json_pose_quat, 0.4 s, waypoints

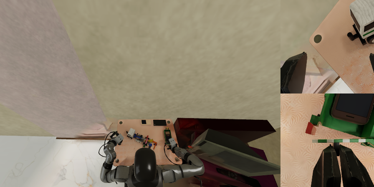R 233 -247 43, 45 17 -88, 34 -94 0, 6. L 275 216 176, 77 -27 -57, -58 -66 -47, 70. Camera -55 50 1145, 64 0 -77, 2 -100 2
{"right": {"position": [0.233, -0.247, 0.043], "rotation": [0.044, -0.954, -0.165, -0.245], "gripper": 0.006}, "left": {"position": [0.275, 0.216, 0.176], "rotation": [0.065, -0.788, 0.407, -0.457], "gripper": 0.070}}

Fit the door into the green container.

{"right": {"position": [0.232, -0.248, 0.036], "rotation": [0.044, -0.954, -0.164, -0.247], "gripper": 0.000}, "left": {"rotation": [0.065, -0.787, 0.409, -0.457], "gripper": 0.071}}
